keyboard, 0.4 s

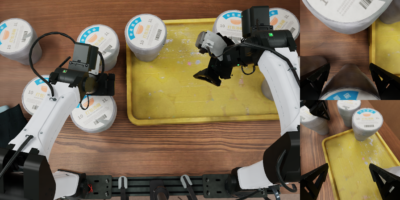R 148 690 334, -62 76 19, 34 4 94, 94. L -183 781 300, 1 94 33, 100 0 -2, 93. Camera 897, -1 95 30, 100 1 0

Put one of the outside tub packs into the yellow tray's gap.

R> a50 f3 s22 i1 q7 j3 L> a6 r48 s18 i2 e4 l1
